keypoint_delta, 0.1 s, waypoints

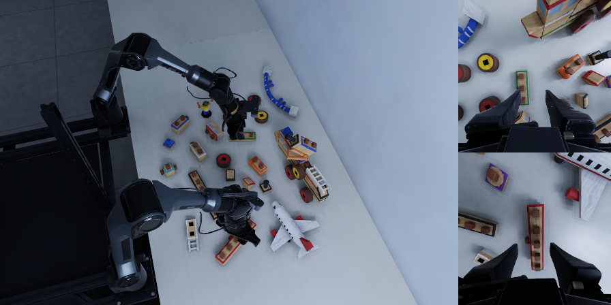R 19 1066 427, 2 100 0, 75 -1 -67, 61. L 42 1046 794, 32 95 -3, -7 -1 -100, 47. Camera 1129, 0 83 56, 100 0 0

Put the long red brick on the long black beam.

R500509498493500497502499494 L498497501501499494501500503
